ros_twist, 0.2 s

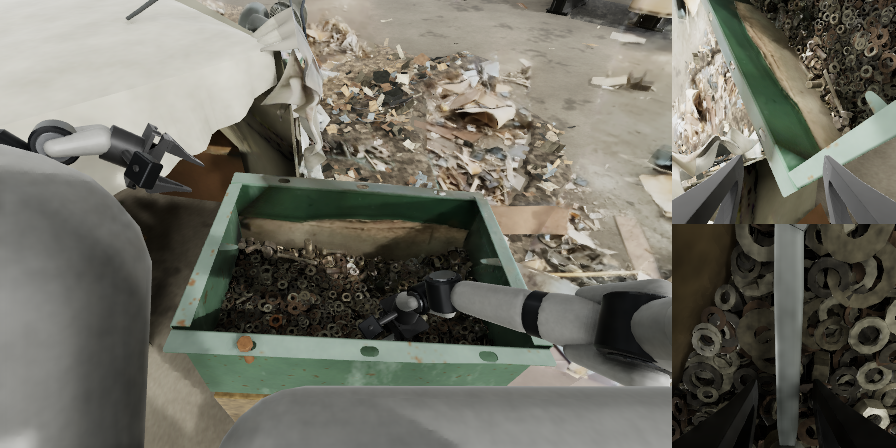R 419 -74 36, -9 12 -99, 87 49 -2, 34. L 544 326 415, 26 -68 -69, -53 50 -69, 49. Base. Camera 63 58 786, 69 1 -72, 0 -100 -1

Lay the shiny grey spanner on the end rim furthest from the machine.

right_twist: {linear: {x: 0.003, y: 0.006, z: 0.000}, angular: {x: 0.03, y: -0.01, z: -0.02}}
right_gripper: {position: 0.036}
left_twist: {linear: {x: 0.000, y: 0.000, z: 0.000}, angular: {x: 0.00, y: 0.00, z: 0.00}}
left_gripper: {position: 0.051}
cmd_vel: {linear: {x: 0.000, y: 0.000}, angular: {z: 0.00}}
